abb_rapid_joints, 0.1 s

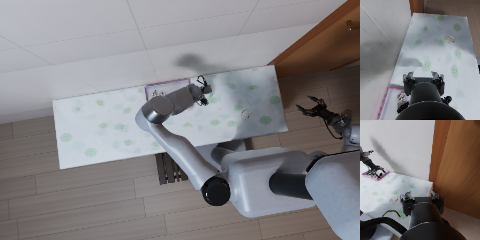R joints -120 58 82 114 31 -20 -51, 288 -438 231, 71 33 -62, 40 -92 -3, 88. L joints 146 58 -67 -94 -72 12 13, 433 81 69, 7 -40 -91, -99 -16 0, 79. Camera 212 297 1284, 8 -2 -100, -17 -99 0
T_ROB_R: MoveAbsJ [-120.0,57.5,82.5,113.9,30.7,-20.4,-50.7], vmax, fine, tool0;
T_ROB_R: g_MoveTo 87.8;
T_ROB_L: MoveAbsJ [146.2,58.4,-67.4,-93.7,-71.5,12.4,13.3], vmax, fine, tool0;
T_ROB_L: g_MoveTo 78.6;

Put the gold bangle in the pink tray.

T_ROB_L: MoveAbsJ [146.6,59.5,-68.1,-94.9,-72.2,13.2,11.7], vmax, fine, tool0;
T_ROB_L: g_MoveTo 79.3;
